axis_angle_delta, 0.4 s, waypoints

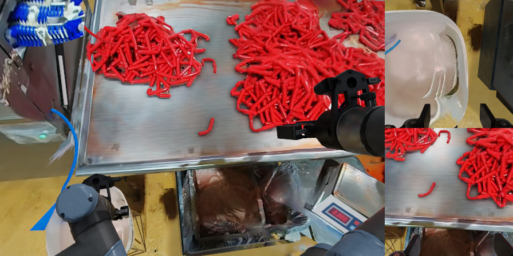R 377 -291 416, 49 -1 -87, 0 -100 0, 88. L 289 216 75, 0 1 -100, 2 -100 -1, 62. Camera 176 31 879, 44 -15 -88, -17 -98 8

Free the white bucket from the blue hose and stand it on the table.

left position: 1.5 -1.4 -14.9; rotation: 0.78 -0.06 -0.63 4.7; gripper: 6.1
